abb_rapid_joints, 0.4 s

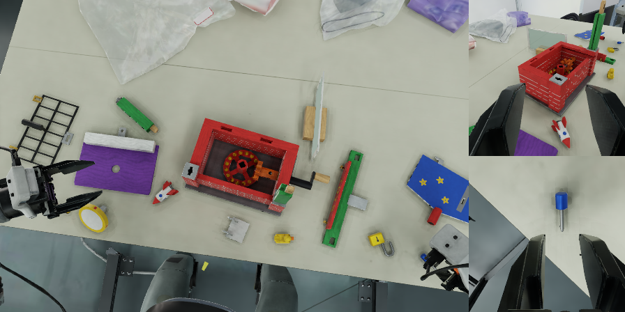R joints -23 -94 38 29 30 6 68, 191 -403 50, 9 11 -99, 78 -63 0, 25. L joints 17 66 37 -2 -61 8 -78, 222 230 194, 48 -86 -14, -87 -49 0, 45. Camera 141 -16 837, 24 4 -97, 17 -98 0
T_ROB_R: MoveAbsJ [-22.5,-94.2,38.1,29.3,30.3,6.2,67.9], vmax, fine, tool0;
T_ROB_R: g_MoveTo 24.9;
T_ROB_L: MoveAbsJ [17.1,65.7,37.4,-2.5,-61.4,7.7,-77.7], vmax, fine, tool0;
T_ROB_L: g_MoveTo 44.8;

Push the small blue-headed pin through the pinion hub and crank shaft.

T_ROB_R: MoveAbsJ [-24.0,-91.0,39.0,31.0,26.7,5.3,67.2], vmax, fine, tool0;
T_ROB_R: g_MoveTo 24.7;
T_ROB_L: MoveAbsJ [17.3,65.8,37.4,-2.5,-61.5,7.8,-77.6], vmax, fine, tool0;
T_ROB_L: g_MoveTo 44.2;
